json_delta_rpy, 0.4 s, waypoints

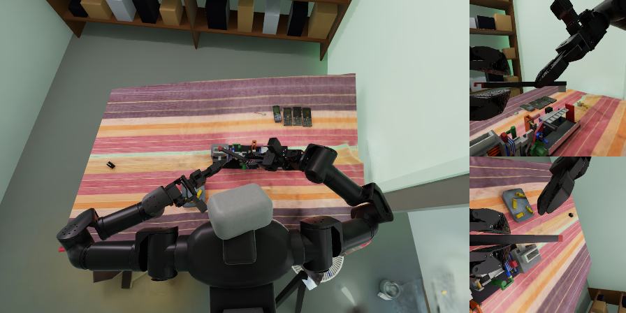R 361 -49 277, 24 78 -57, 90 -41 -18, 16. L 342 50 306, 54 -80 -26, -10 24 -97, 23. Camera 66 0 1286, 30 0 -96, -5 -100 -2

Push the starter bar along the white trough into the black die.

{"right": {"position": {"x": 4.6, "y": 7.1, "z": 3.1}, "rotation": {"roll": 0.2, "pitch": -0.2, "yaw": -0.2}, "grip": 0.00}, "left": {"position": {"x": -0.2, "y": 0.0, "z": -0.2}, "rotation": {"roll": 0.1, "pitch": 0.1, "yaw": 0.0}, "grip": 0.26}}
